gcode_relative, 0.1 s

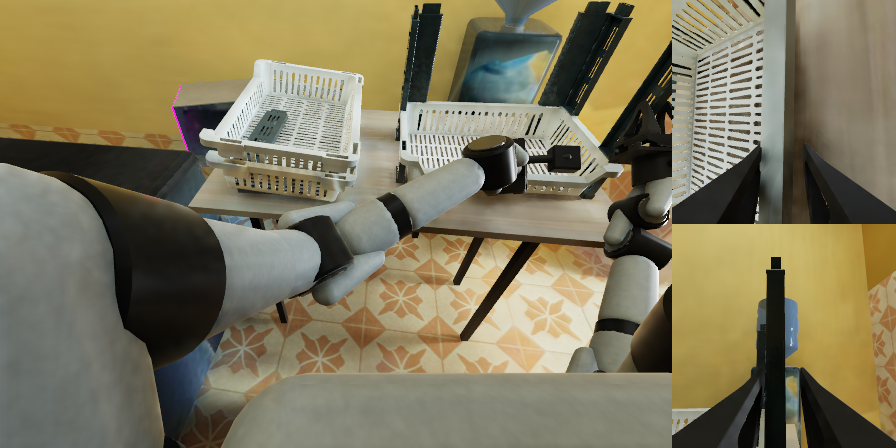R 566 -486 198, 80 -11 59, -15 -99 2, 31. L 559 -299 47, 41 -58 -71, -82 11 -56, 34. Base. Camera 64 59 429, 70 1 -71, 0 -100 -1

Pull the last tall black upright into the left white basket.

T1 G91 G1 X0.0 Y0.0 Z0.0 A0.0 B0.0 C0.0 S0.0
T2 G91 G1 X0.0 Y0.0 Z0.0 A0.0 B0.0 C0.0 S0.0
